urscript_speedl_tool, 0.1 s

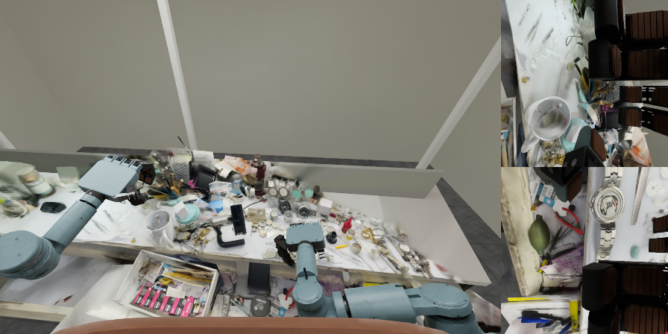R 160 673 361, 13 93 -34, -58 -21 -79, 106, tips -76 -56 119, -109 -178 111, -82 -185 110, -14 -82 62, 5 -92 53. L -328 447 453, -3 97 25, -11 -25 96, 36, tips -73 78 104, -75 122 111, -53 135 111, -12 83 62, 8 92 53. Base. Camera 698, 0 63 78, 100 1 0

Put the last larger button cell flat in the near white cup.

speedl(in_tool([0.012, 0.012, 0.005, 0.00, 0.00, 0.00]), a=5) # right
rq_move(72) # right
set_thumb([0.000, 0.000, 0.000]) # right
set_index([-0.006, -0.010, -0.005]) # right
set_middle([0.000, 0.000, 0.000]) # right
set_ring([0.000, 0.000, 0.000]) # right
set_little([0.000, 0.000, 0.000]) # right
speedl(in_tool([0.000, 0.000, 0.000, 0.00, 0.00, 0.00]), a=5) # left
rq_move(192) # left
set_thumb([0.000, 0.000, 0.000]) # left
set_index([0.000, 0.000, 0.000]) # left
set_middle([0.000, 0.000, 0.000]) # left
set_ring([0.000, 0.000, 0.000]) # left
set_little([0.000, 0.000, 0.000]) # left
set_base([0.000, 0.000, 0.00])
